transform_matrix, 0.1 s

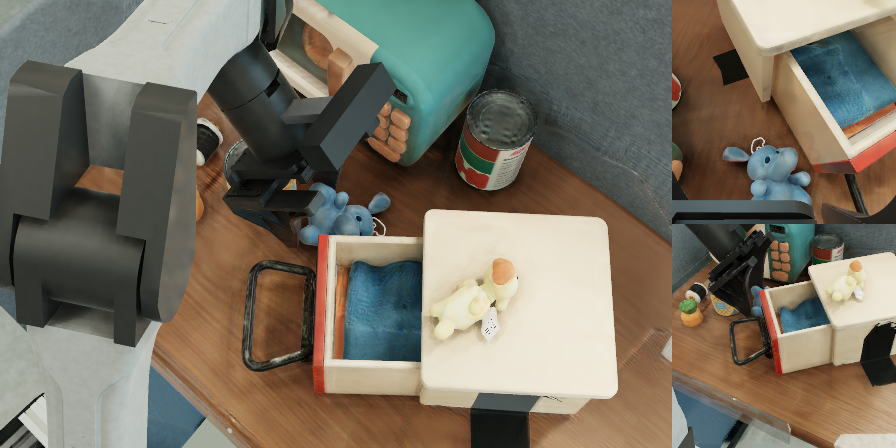R 339 122 27, 4 -64 -77, -97 -20 12, 61. Camera 97 -135 770, 31 28 -91, 67 -74 0
matrix: 0.227 -0.973 0.038 0.339 -0.743 -0.198 -0.639 0.122 0.629 0.116 -0.768 0.027; gripper: 0.061

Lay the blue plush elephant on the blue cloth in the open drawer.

matrix: 0.188 -0.980 0.060 0.348 -0.730 -0.180 -0.659 0.116 0.657 0.080 -0.750 0.018
